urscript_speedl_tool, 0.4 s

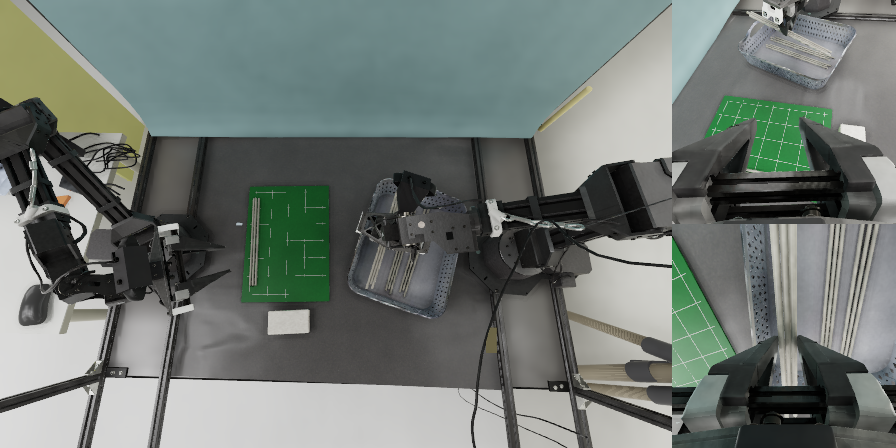R 119 661 162, 1 98 21, 95 6 -32, 18. L -216 532 82, 84 46 28, 26 12 -96, 39. Camera 809, 0 96 27, 100 0 0

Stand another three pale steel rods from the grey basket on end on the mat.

speedl(in_tool([-0.073, -0.112, -0.061, 0.18, 0.41, -0.14]), a=5) # right
rq_move(211) # right
speedl(in_tool([0.000, 0.000, 0.000, 0.00, 0.00, 0.00]), a=5) # left
rq_move(98) # left
